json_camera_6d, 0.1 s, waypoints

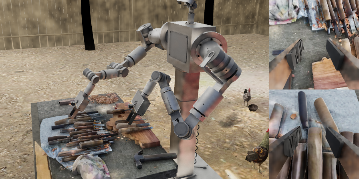R -427 179 1953, -55 83 12, -31 -33 89, 44. L -30 177 1621, -50 84 21, -18 -33 93, 41. Camera 908, 0 -94 -34
{"right": {"position": [-0.427, 0.179, 1.953], "rotation": [-0.776, -0.455, -0.437, -0.307, -0.332, 0.892], "gripper": 0.044}, "left": {"position": [-0.030, 0.177, 1.621], "rotation": [-0.848, -0.423, -0.318, -0.181, -0.333, 0.925], "gripper": 0.041}}

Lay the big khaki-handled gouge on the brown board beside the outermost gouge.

{"right": {"position": [-0.428, 0.179, 1.953], "rotation": [-0.777, -0.456, -0.434, -0.303, -0.334, 0.893], "gripper": 0.044}, "left": {"position": [-0.030, 0.176, 1.621], "rotation": [-0.851, -0.419, -0.317, -0.179, -0.336, 0.925], "gripper": 0.040}}
